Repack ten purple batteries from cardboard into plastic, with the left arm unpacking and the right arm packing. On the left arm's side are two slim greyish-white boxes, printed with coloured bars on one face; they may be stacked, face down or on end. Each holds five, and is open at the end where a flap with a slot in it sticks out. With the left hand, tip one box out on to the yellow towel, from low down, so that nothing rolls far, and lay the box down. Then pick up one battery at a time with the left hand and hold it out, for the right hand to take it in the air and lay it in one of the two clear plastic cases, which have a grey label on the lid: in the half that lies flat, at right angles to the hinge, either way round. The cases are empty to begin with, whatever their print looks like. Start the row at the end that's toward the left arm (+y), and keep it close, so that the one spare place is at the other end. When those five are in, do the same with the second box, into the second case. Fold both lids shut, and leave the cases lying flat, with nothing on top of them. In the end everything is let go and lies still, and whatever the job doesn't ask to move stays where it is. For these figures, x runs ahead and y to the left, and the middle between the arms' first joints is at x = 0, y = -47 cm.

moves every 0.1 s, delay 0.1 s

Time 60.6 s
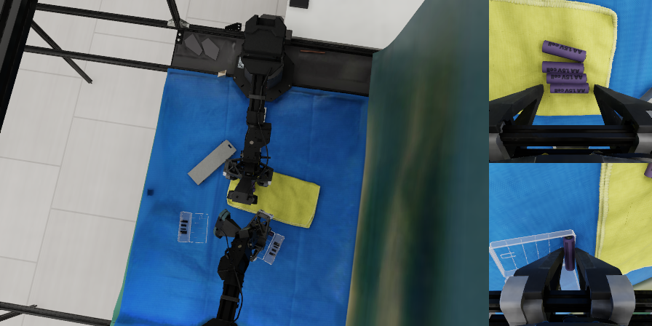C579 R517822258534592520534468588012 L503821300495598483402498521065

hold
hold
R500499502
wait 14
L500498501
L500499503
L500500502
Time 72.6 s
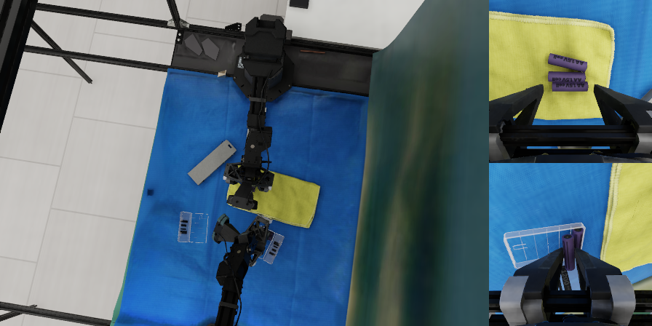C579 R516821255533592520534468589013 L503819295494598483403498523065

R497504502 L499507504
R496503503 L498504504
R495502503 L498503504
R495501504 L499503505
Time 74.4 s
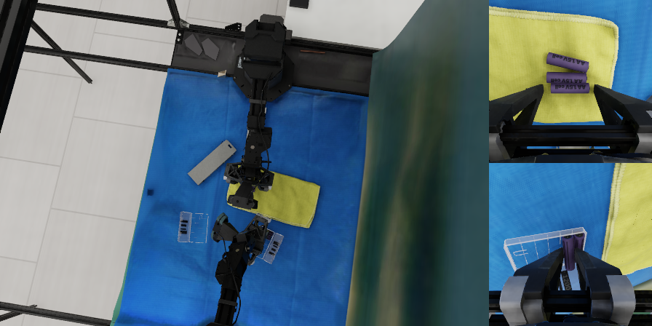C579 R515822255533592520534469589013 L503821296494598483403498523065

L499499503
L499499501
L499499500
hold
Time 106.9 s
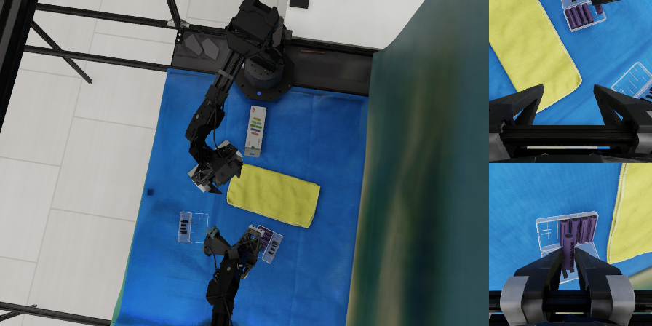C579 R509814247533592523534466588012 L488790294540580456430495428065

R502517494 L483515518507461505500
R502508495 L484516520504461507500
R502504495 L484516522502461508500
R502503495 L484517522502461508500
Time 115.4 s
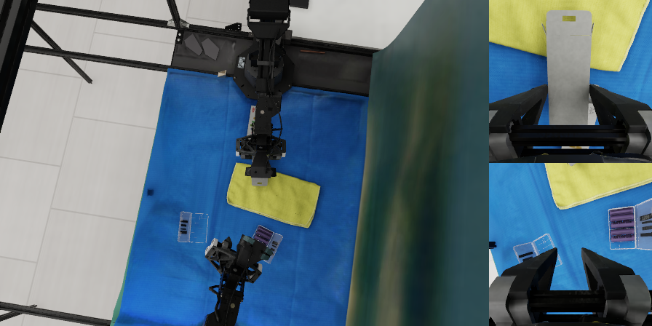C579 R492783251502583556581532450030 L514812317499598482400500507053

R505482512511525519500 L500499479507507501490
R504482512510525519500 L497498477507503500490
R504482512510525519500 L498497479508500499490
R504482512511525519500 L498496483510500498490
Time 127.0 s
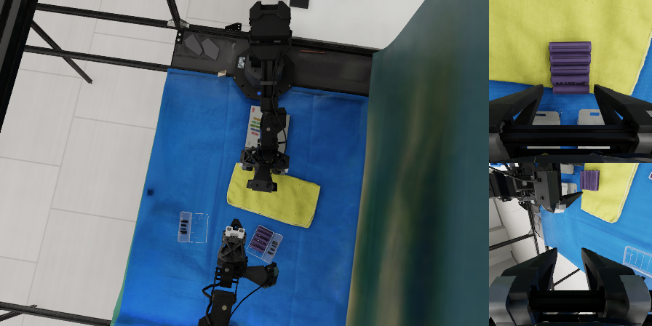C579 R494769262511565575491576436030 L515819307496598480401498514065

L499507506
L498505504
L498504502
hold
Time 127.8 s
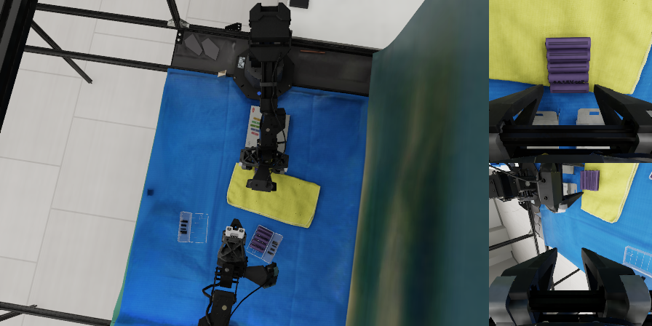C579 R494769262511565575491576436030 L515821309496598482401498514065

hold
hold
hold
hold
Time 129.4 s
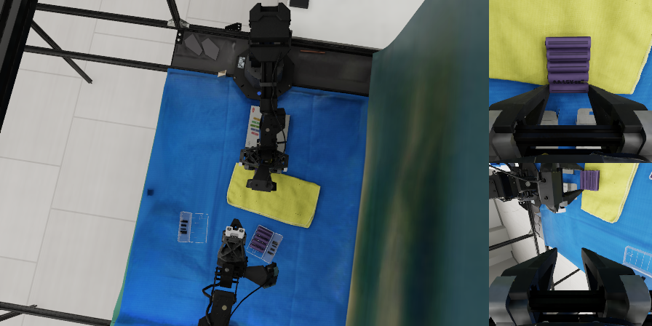C579 R494769262511565575491576436030 L515821309496598483401498513048

L501499500500500500504
hold
L500486499
L500473498
L495454486492500501500
L490442474485500501500
L481440460477501503500
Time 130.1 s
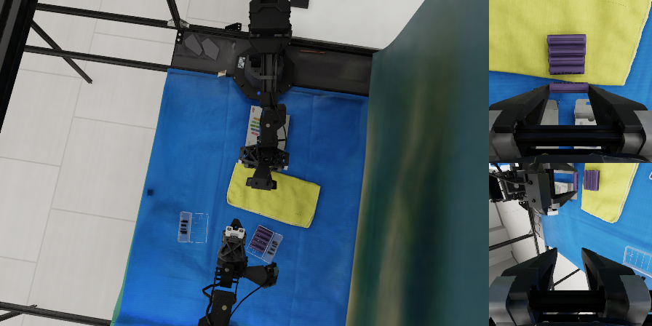C579 R494769262511565575491576436030 L514812308495598480401498513048

L474442450472501504500
L472444444468501505500
L471444443467501505500
R501510511 L474447448470501504500
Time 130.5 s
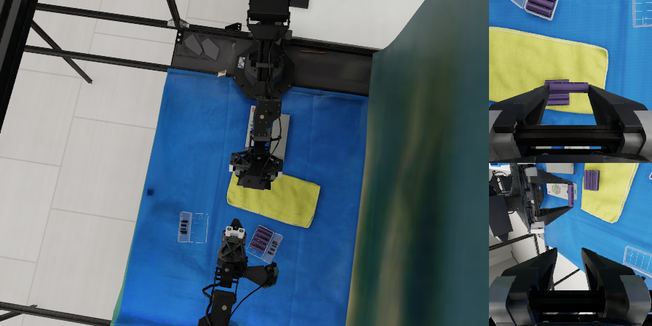C579 R494769262511565575491576436030 L506795293491587452401498515048

R503519522 L477451454473501504500
R504525531 L483462466479501503500
R505525534 L488471473485500502500
R504520529 L493482483491500501500
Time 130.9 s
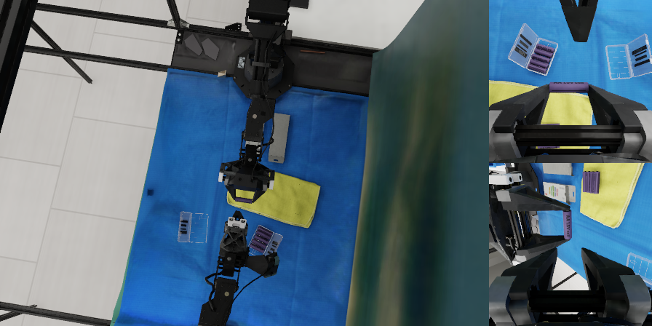C579 R496776269511566575491575435030 L499783280487570430401498516048

R503514522 L496488489495500500500
R501507513 L497492493497500500500
R500500507 L498493494
R500498503 L498493494
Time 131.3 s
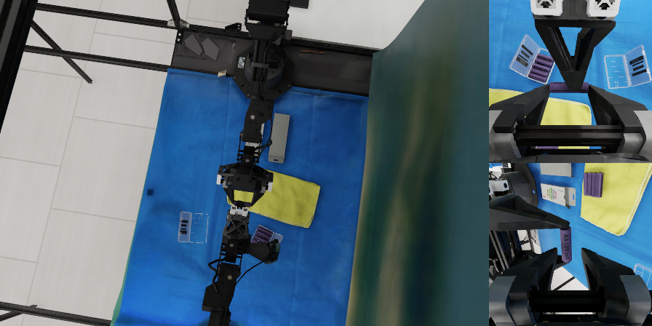C579 R497782275511566575491575435030 L499781278488567427401499516048

R499498502 L498493494
R499498501 L498494496
R499498502 L498497497
R499498501 L499498498
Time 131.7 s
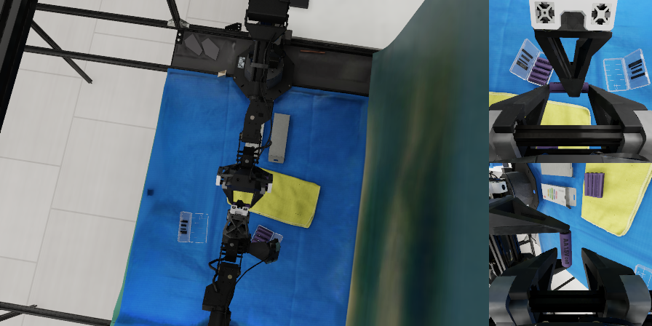C579 R497781276511565575491576435030 L498780277487566426401499516048

R499497501
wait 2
R502498499
R506495499
R506496498
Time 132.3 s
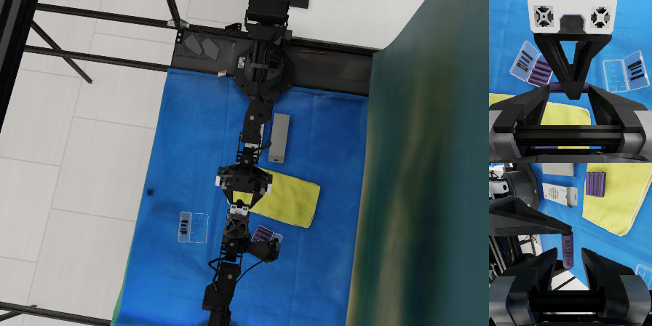C579 R496781276511565575492576435030 L498779276487566426401499516048

R506497498
R505497499
R504496499
R504497498
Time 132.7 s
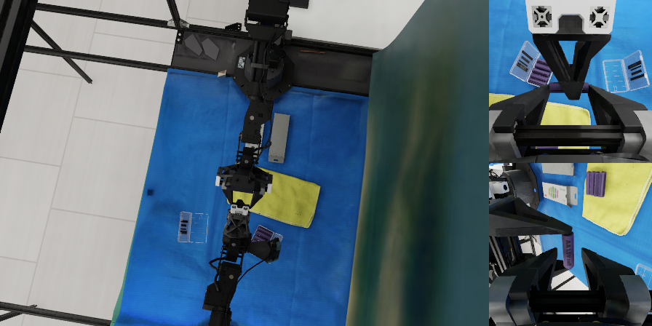C579 R497781276510565575492576435030 L498779276487566426401499516048

R504497498
R504497499
R503498499
hold
hold
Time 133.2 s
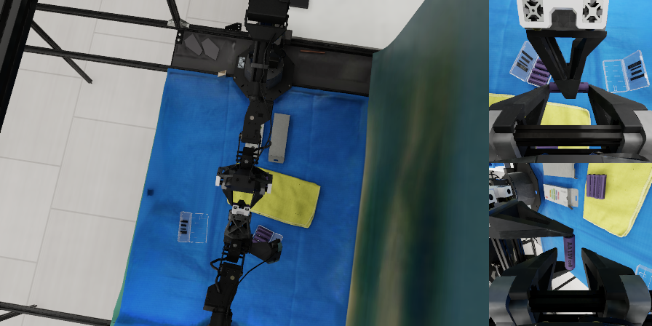C579 R498780275511565575491576436030 L498779276487566426401499516048

hold
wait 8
R500501500500500500478
R500500500500500500478
R500501500500500500489
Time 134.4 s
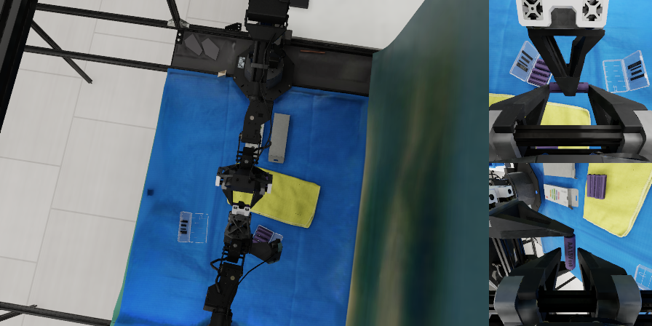C579 R498780275511565575491576435013 L498779276487566426401499516048

hold
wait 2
R500499501501500500504
hold
hold
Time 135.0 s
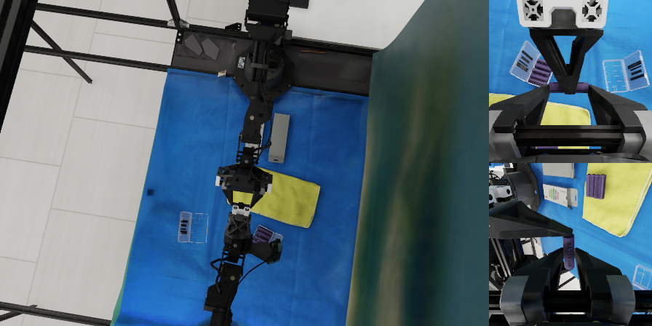C579 R498780275511565575491576435012 L498779276487566426401499516048

hold
L501500501500500501519
L500500500500500500519
L500501500500500500512
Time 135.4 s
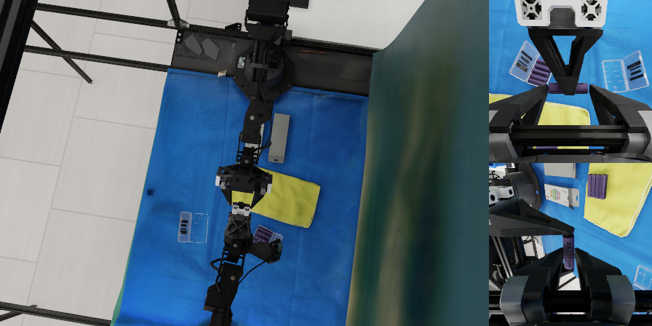C579 R498780276511564576491577436012 L498779276487566426401498516058

R499502499
R500502499
R499502499
R499502499
R496505487498500501500 L502503511
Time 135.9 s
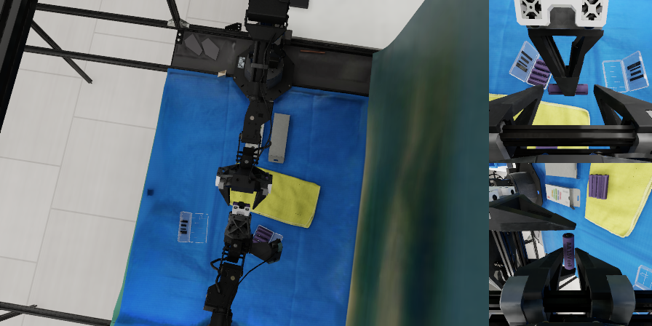C579 R498780276511564576491577436012 L498779276487565426401498516065

R491509476 L504506522
R473521479491497505500 L511518532509500499500
R455534487483494508500 L517531538516499498500
R439545495477491511500 L523545540524498497500
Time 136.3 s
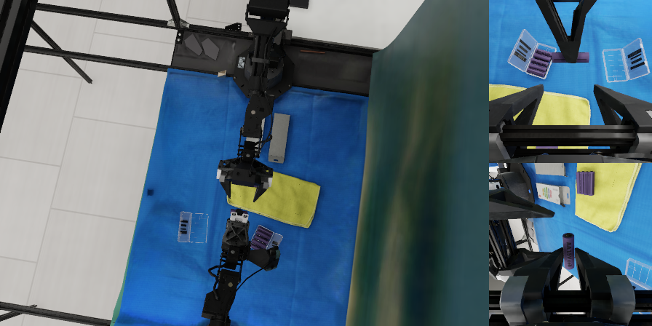C579 R494784270508569572488572432012 L499783283487570430401499517065

R434548502475490512500 L527551538528497496500
R435545506475491512500 L527554537530497496500
R435544506475492512500 L526555537531497496500
R449543505481494510500 L523548532527498497500
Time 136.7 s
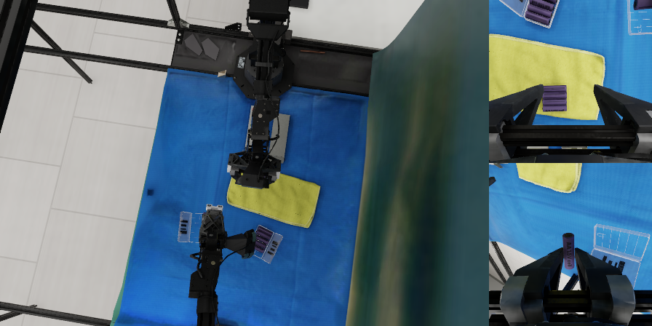C579 R473800270491587548488547412012 L507799295492589455401498514065

R463542503487496507500 L520541528523498497500
R481535502493498504500 L516529520516499498500
R490527501497498502500 L511520514511499498500
R495514501 L507510508506499499500
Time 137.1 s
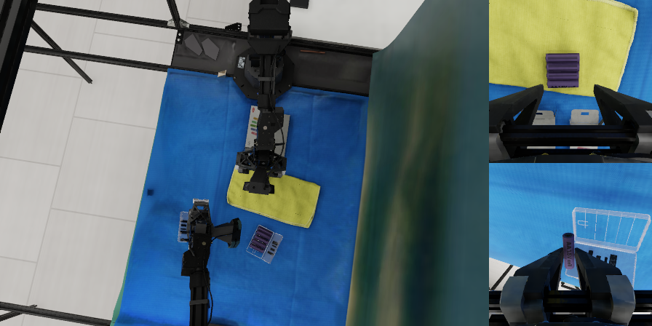C579 R462815271482593533490532406012 L513813304495598480401498513065

R496506499 L505504504503499499500
R497503498 L504501501
R497501498 L503500501
R497502497 L503500501
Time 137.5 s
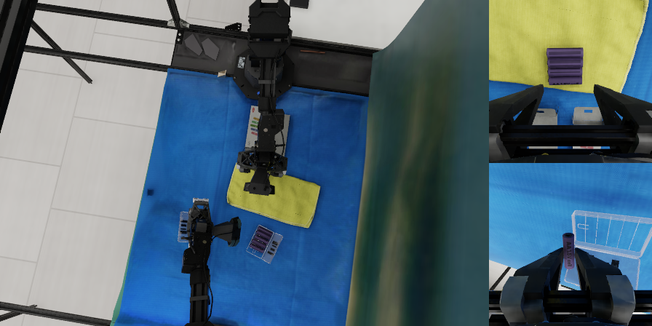C579 R461816272481592533489532406012 L513814305496598482401499514065

R497502498 L503500500
R496502498 L503500501
R498502498 L502499500
R499501498
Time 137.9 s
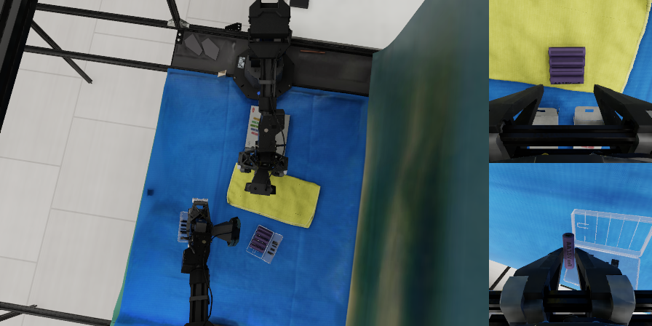C579 R461816272481592533490532406012 L514814305496598482401499513065

hold
hold
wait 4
R502503500501499506500
R504504500502497512500
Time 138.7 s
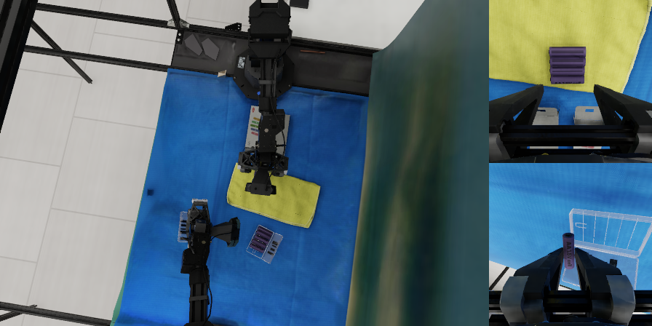C579 R460817271480592533491532406012 L514814305496598482401499512065

R510507501502498518500
R515508501502500522500
R512506501501501520500
R509504502501502516500
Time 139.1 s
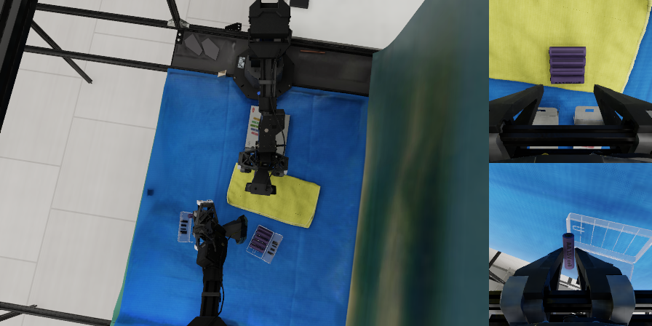C579 R462819271460585533492533406012 L514814305496598483401499512065

R505503501500502509500
R503502500499502505500
R503501500499502502500
R503500500
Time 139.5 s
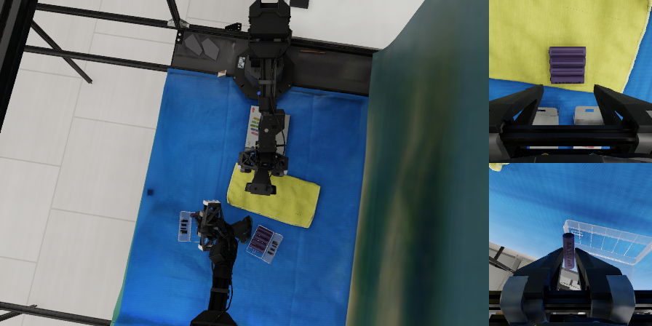C579 R462820271452581534488533406012 L514814305496598483401499512065

R504500500
R504500501
R504499501
R503499500
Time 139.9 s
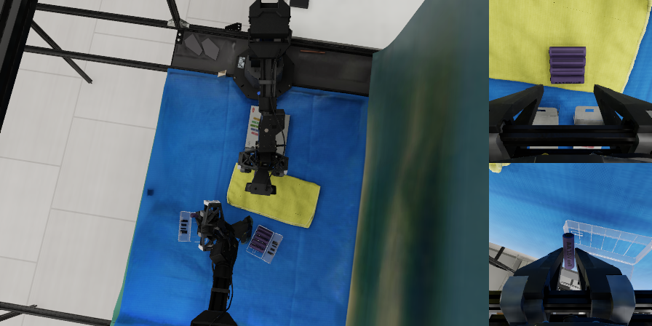C579 R463820271452580534488533406012 L514814305496598483401499512065

R501500500
hold
hold
R500500501499502494500
R499500501498504488500
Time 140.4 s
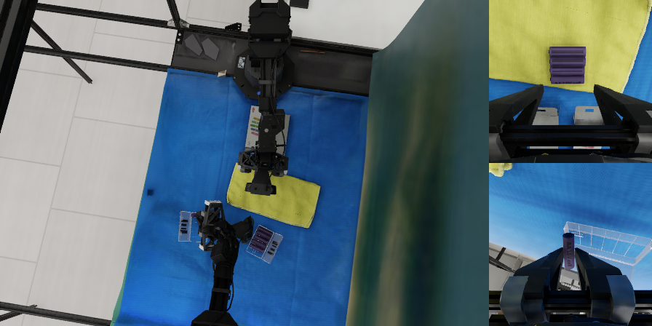C579 R464820271453581535486532406012 L514814305496598483401499512065

R496498502499504482500
R492494504499502478500
R493493504500500481500
R495492506502498484500
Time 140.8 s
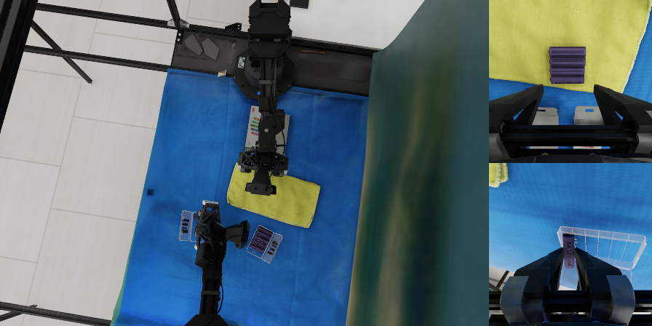C579 R464822270472591531483528405012 L514814305496598483401499512065

R498490508504498490500
R497490509504497495500
R497490508504498498500
R496490508504498499500
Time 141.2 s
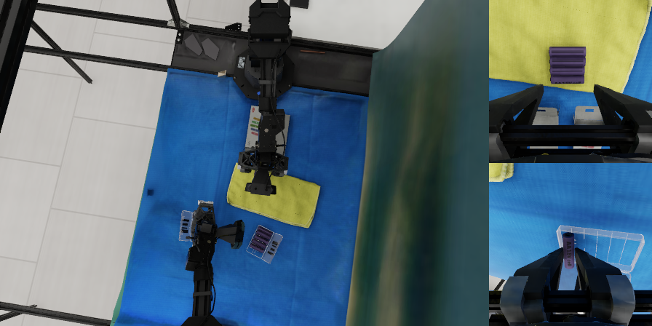C579 R464822270482593531487528405012 L514814305496598483401499512065

R496491507504498499500
R496491507503498500500
R496493505
R497495503
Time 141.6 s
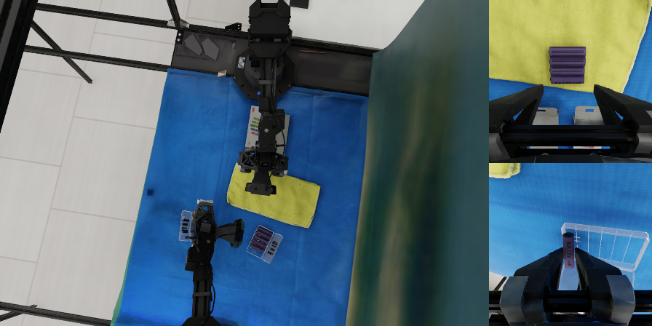C579 R464821271482593532487530406012 L514814305496598483401499512065

R498497502
R498499501
hold
hold
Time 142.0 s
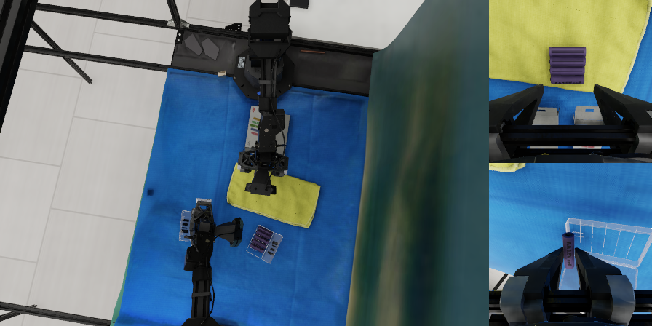C579 R463820272481593533488531406012 L514814305496598482401499512065

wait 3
R502502500500502500500 L501509500500499501500
R503504500500504500500 L502518498500497500500
R503506500500504500500 L502523501
R503509498 L502524505
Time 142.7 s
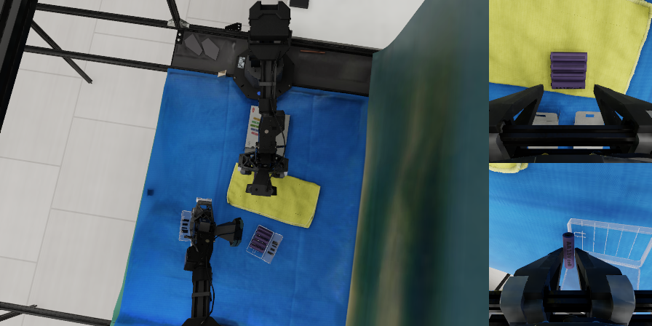C579 R463820273482592535486532406012 L514817303497598480401499510065

R503510496 L500518506
R505511495 L501512506
R505509494 L500509507
R506509494 L500508507
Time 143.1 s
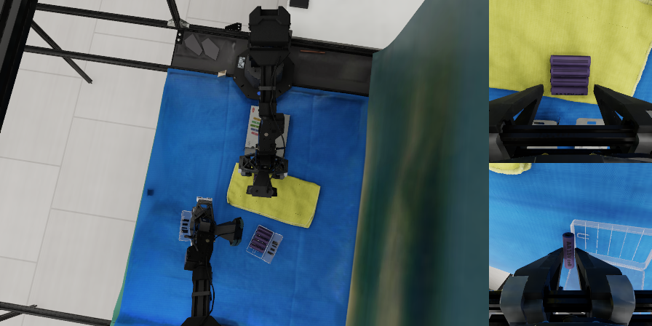C579 R463820273482592536486533407012 L514819303497598480400499510065

R506509494 L500508507
R506508494 L500508507
R506508494 L500505505
R505508494 L500503502
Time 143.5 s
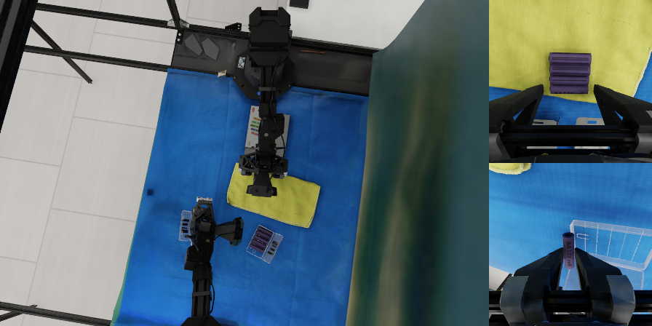C579 R463820273482592536486533407012 L515820304497598482400499510065

R505509494 L500502502
R505507495
R505506495
R504505497
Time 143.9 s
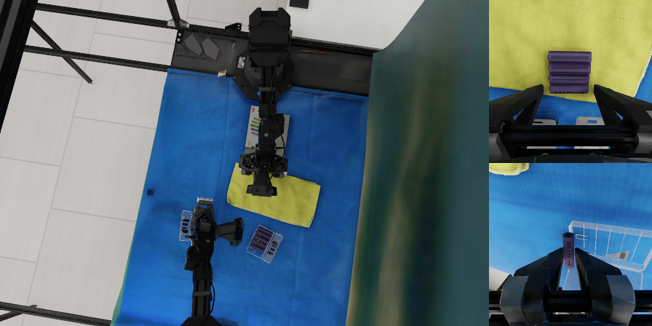C579 R464821273482592535486533407012 L515821305497598482400499510065

R504505497
R504506496
R503497496 L500499501
R504487497 L499497501
R501490496 L500499502
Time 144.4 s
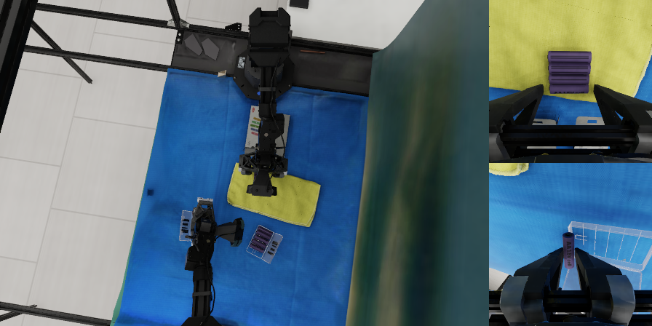C579 R464821272482592534486532406012 L515821305497598483400499509065

R498491500 L499500502
R497500501
R497505502 L500498499
R498507502 L499498499
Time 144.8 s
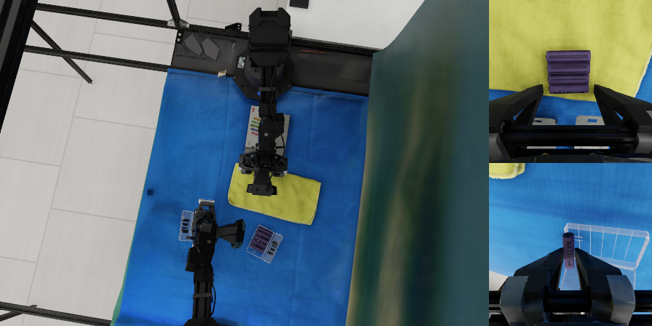C579 R465820271483593533485531406012 L515821306497599483400499509065

R499509499 L500498499
R500505500 L500497499
R501504500 L499498500
R501502499 L500498499
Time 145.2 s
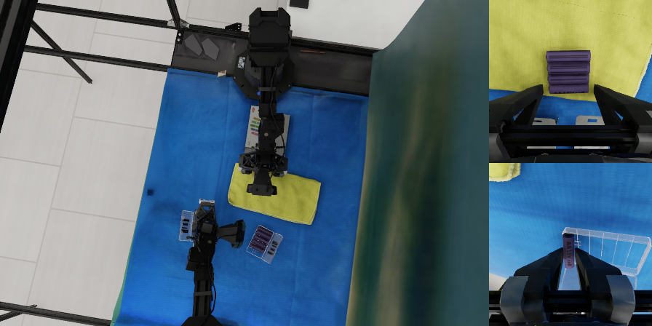C579 R465822271483593534485531406012 L515822306497599483400499509065

R502500500 L499498500
L500498499
L500498499
hold
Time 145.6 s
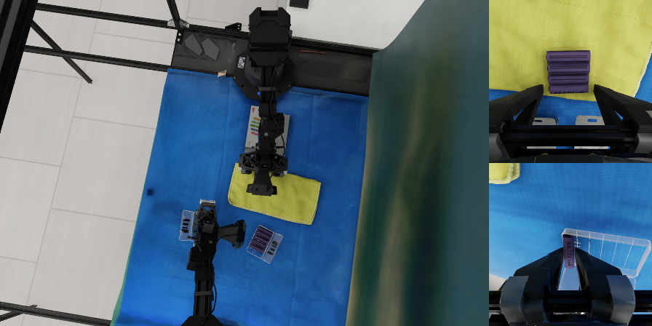C579 R465823271483593534485531406012 L515821306497598483400499509065

hold
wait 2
R500499500500501500519 L500500500500500501476
R500500500500501500519 L500499499500500500476
R500497499500500500512 L500499499500500500486
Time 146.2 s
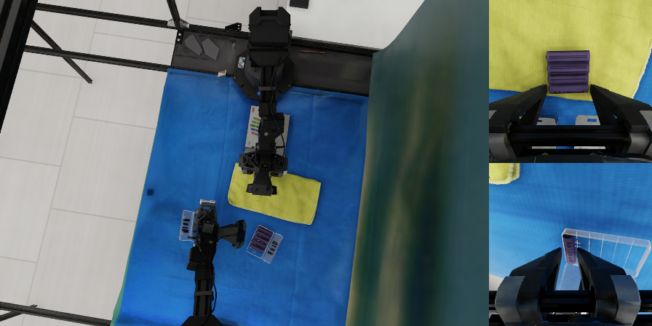C579 R465823271483593534485531406024 L514821306497598483400498510052

R499495499 L500499500500500500494
R499481499 L500486499499500500494
R499467501 L500475499499500500494
R508446503506501498500 L495458489494501501504
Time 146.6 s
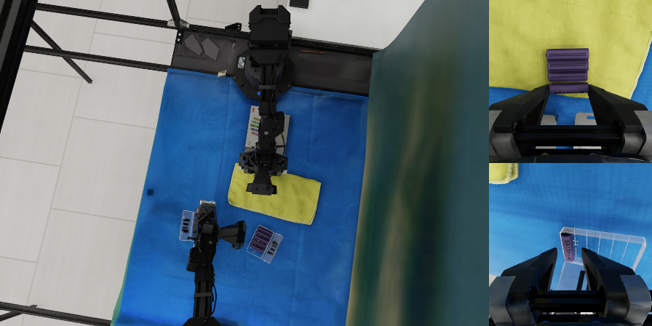C579 R466819270483593532485529406030 L514818307497598483401498510048

R517434504511502495500 L490446479488501502500
R533430502518504492500 L482443465479501503500
R545433498522504489500 L475444455472502504500
R553438493524505487500 L469446449468503504500
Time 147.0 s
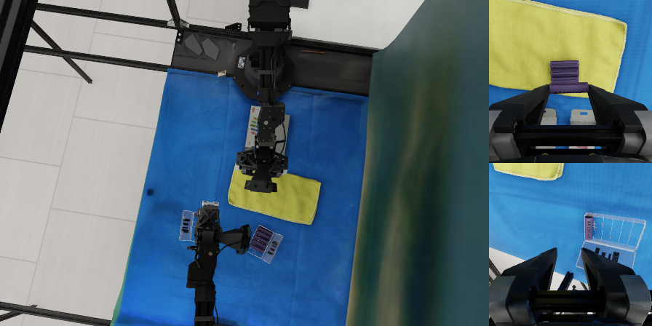C579 R473800270490589545485544411030 L511803299495594467401498511048

R554440493525506486500 L469446448467503504500
R549448496523505487500 L473451454471503504500
R544456500521504488500 L476455459475503503500
R530478510514502492500 L482465469481502502500
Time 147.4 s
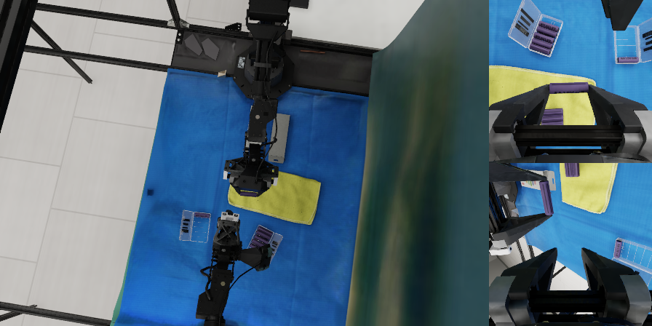C579 R491780268506572569489569428030 L502787284489577437401498514048

R519497519508501496500 L485474476485502502500
R509510521503501498500 L491485485491501501500
R505511520 L494492491496501501500
R501503515 L496496494
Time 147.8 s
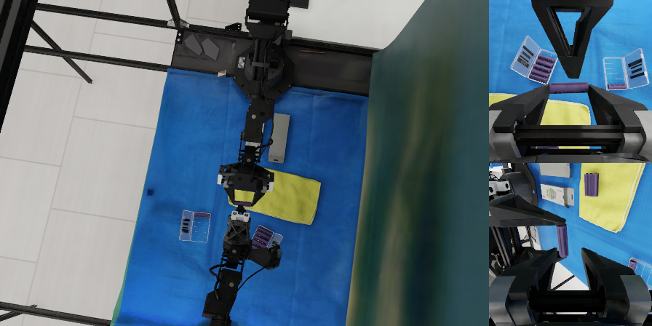C579 R498780272511566574491575435030 L499780278487567426401498515048

R501497511 L496496495
R500495508 L497497495
R499495507 L497497495
R499494507 L497498496
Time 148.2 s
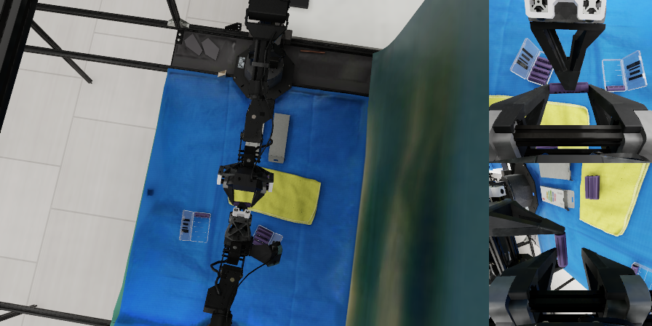C579 R498782274512566574491575435030 L499779277487566426401498516048

R499495506 L497499498
R499496504 L498500499
R499498503
R498499502
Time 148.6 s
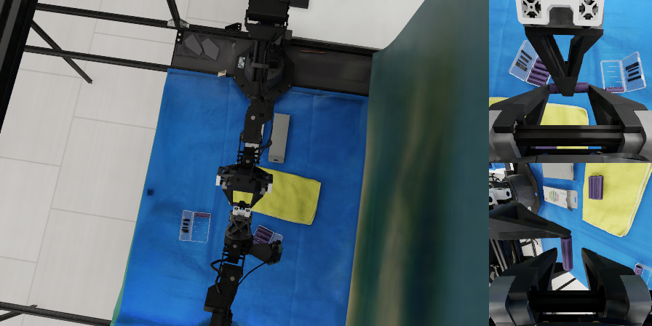C579 R499781275512565575491576436030 L498779276486566426401498516048

R498499501
hold
hold
hold
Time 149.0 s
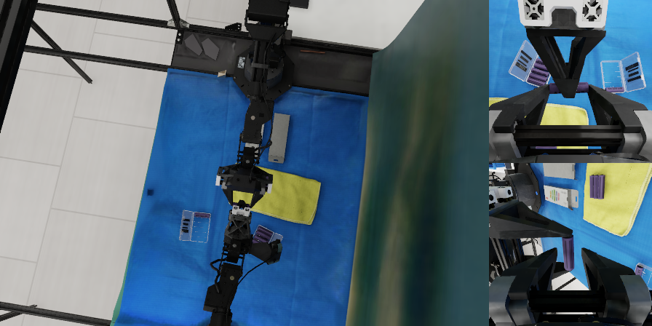C579 R498780275512565575491576436030 L498779276486566426401498516048

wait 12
R501500500500500500478
R500500500500499500478
R500500500500499500489
hold
